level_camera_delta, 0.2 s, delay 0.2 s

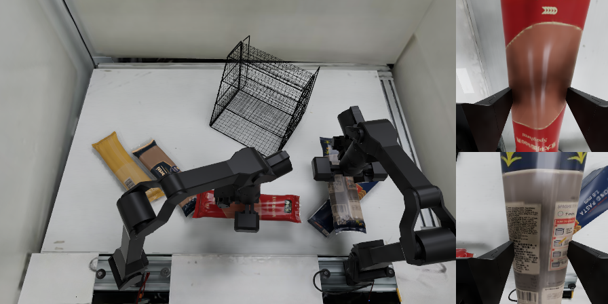R 313 846 386, 0 100 -1, 100 0 0, 60. L 48 872 323, 0 100 0, 5 0 100, 62. Camera 959, 0 87 49, 100 0 0

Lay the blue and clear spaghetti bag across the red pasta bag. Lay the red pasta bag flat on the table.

R502498499500497500476 L511529491500496499475
